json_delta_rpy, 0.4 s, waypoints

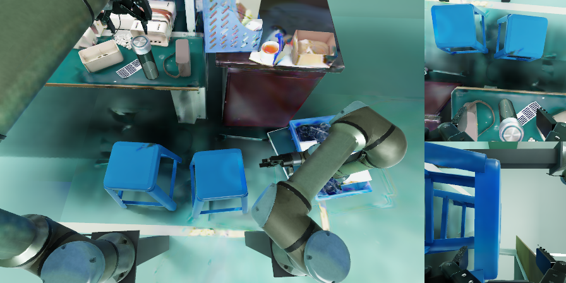R 403 -324 -319, -8 99 -7, -2 7 100, 88. L 606 187 377, 10 0 -100, 0 100 0, 87. Camera 75 -22 793, 39 -3 -92, -4 -100 1

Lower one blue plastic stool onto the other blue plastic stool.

{"right": {"position": {"x": -26.1, "y": 38.2, "z": -30.3}, "rotation": {"roll": 4.3, "pitch": 1.1, "yaw": -1.1}}, "left": {"position": {"x": 0.1, "y": 0.0, "z": 0.0}, "grip": 1.00}}
